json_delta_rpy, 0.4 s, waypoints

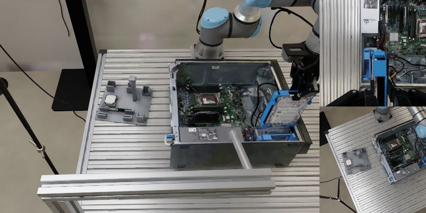R 573 131 347, 0 0 -100, -100 -1 0, 26. Camera 1114 -287 954, -64 2 -77, 3 100 0

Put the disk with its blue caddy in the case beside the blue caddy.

{"arm": {"position": {"x": 4.2, "y": 2.4, "z": -32.5}, "rotation": {"roll": 0.4, "pitch": 0.0, "yaw": 0.0}, "grip": 0.00}}
